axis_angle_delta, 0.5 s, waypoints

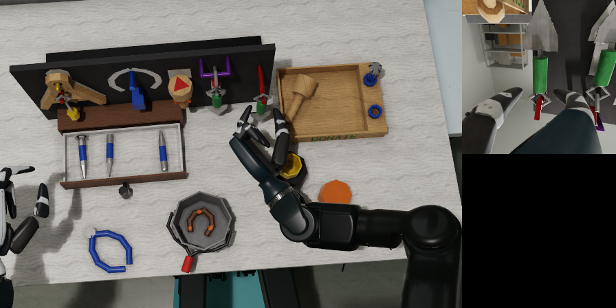R 575 -57 152, 98 -18 2, 18 98 -1, 40, tips -6 63 201, 1 117 198, -12 80 139, -35 88 135, -57 99 133. L 441 336 243, 62 -71 -35, 74 36 58, 24, tips -16 84 185, -7 162 173, 5 111 123, 28 117 119, 51 127 115. Camera 150 28 1231, 30 -2 -95, -6 -100 0

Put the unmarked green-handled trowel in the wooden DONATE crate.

right position: 1.7 -0.3 -1.9; rotation: 0.52 0.81 -0.27 0.6; gripper: 3.0; thumb: 0.0 0.2 0.0; index: 0.0 -0.2 0.0; ring: 0.0 0.0 0.0
left position: 0.0 0.0 0.0; rotation: -0.31 0.88 -0.36 0.1; gripper: 2.9; thumb: 0.0 0.0 0.0; index: 0.0 -0.1 0.0
